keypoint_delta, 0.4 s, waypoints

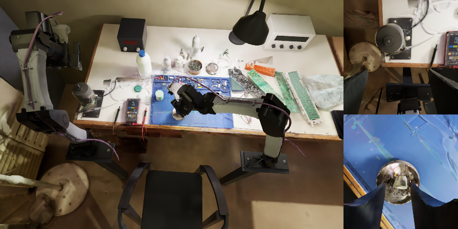R 48 920 460, -51 75 41, 63 1 78, 37. L -420 678 536, 1 88 48, 100 1 -4, 87. Camera 984, 1 91 42, 100 -1 0

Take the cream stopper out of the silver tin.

R497518506508505501503504494 L500500500
